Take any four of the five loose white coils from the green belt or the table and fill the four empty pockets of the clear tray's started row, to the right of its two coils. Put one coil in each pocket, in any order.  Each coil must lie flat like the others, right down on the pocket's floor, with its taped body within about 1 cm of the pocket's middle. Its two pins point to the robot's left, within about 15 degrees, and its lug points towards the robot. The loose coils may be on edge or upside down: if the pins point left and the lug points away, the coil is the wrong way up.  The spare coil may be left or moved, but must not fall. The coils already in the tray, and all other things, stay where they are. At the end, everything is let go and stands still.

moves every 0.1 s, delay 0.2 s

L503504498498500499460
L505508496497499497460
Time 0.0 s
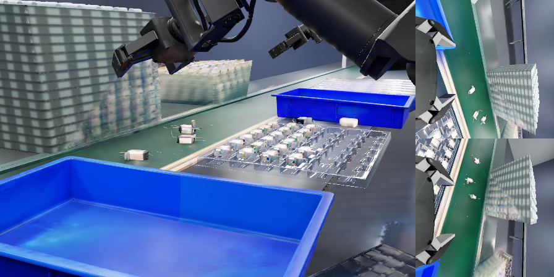C512 R540513594420558518521499598107e643506537 L466515447439558554567501574107e572503391

L513518492493499494460
L518526489490499491460
L524534486487498488467
L526537484485498488478
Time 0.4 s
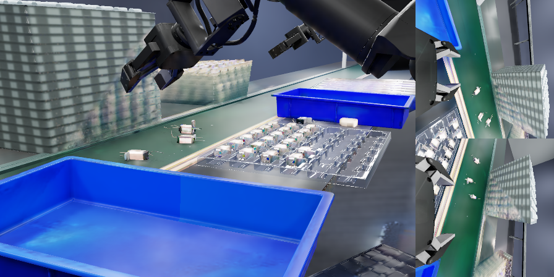C512 R540513594420558518521499598107e643506537 L471522443443568547565503576057e571502389

L528538484485499487491e492492487
L529538483485499487500
L527538482484499487500
L528539483484499486500
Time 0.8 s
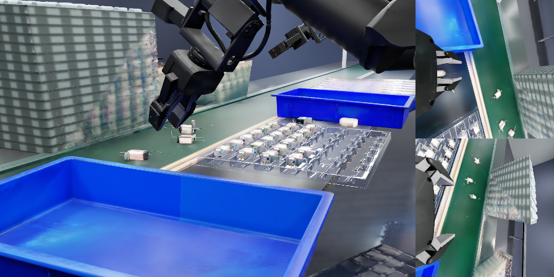C512 R540513594420558518521499598107e643506537 L481537435455585528563508577036e568498383

L524536478484498487500e461473469
L524535476483497487500e462478477
L520527480486498489500e471484485
L514520485490499491500e480491492
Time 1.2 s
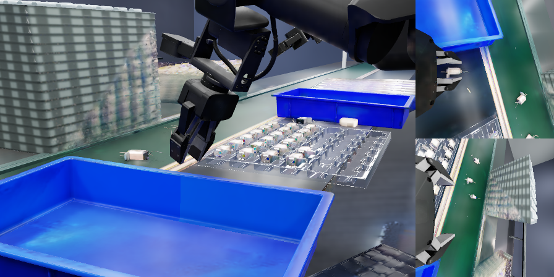C512 R540513594420558518521499598107e643506537 L490550431467594513564512576036e561493377

L505509494496499496500
L501502499
hold
hold
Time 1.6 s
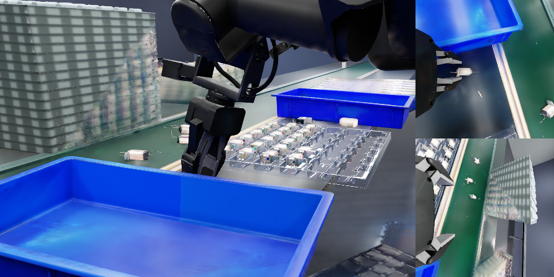C512 R540513594420558518521499598107e643506537 L494555427475597504564514576036e555491374

hold
L497504502
L494508504
L494514506e487489492
L495517505501499500500e485486489
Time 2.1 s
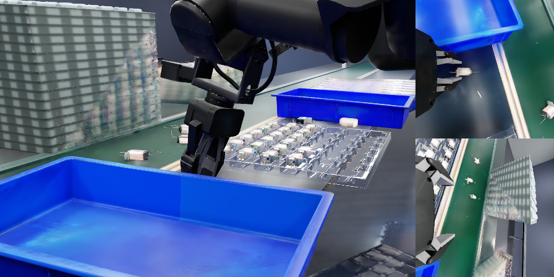C512 R540513594420558518521499598107e643506537 L493556428475597504564514576036e553490374

L500518501
L502515500
L502510500e490489493
L501506500e488486491
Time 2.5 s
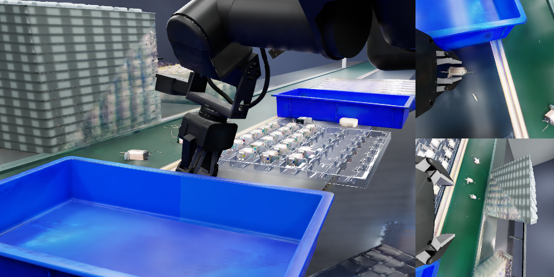C512 R540513594420558518521499598107e643506537 L491563429474597505563513577036e549487371

L502504498
L502502500
hold
hold
